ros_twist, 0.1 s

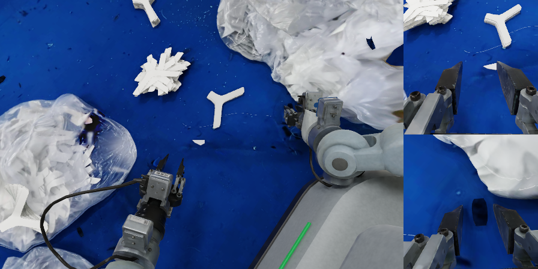R 182 -362 11, 38 -46 -80, -78 -63 -1, 33. L 348 -23 144, 30 -75 -59, -93 -37 0, 35. Camera 250 -1 758, 13 -17 -98, -81 -59 0

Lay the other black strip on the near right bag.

right_twist: {linear: {x: 0.005, y: 0.002, z: 0.011}, angular: {x: -0.02, y: -0.07, z: 0.00}}
right_gripper: {position: 0.033}
left_twist: {linear: {x: 0.000, y: 0.000, z: 0.000}, angular: {x: 0.00, y: 0.00, z: 0.00}}
left_gripper: {position: 0.035}
